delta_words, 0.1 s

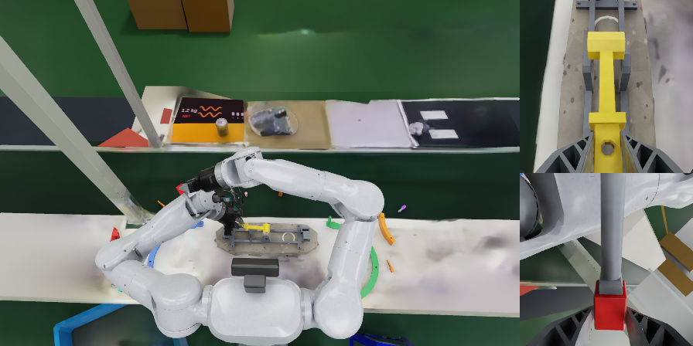R -251 811 461, -87 50 4, -40 -64 -66, 20. L -100 1164 478, 53 85 -1, -1 0 -100, 18. Camera 1317, -2 85 53, 100 2 0

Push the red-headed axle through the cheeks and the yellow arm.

R right 5 up 2 away 15 tipnear 1 cw 2 tipleft 1 close 20 L right 0 close 18
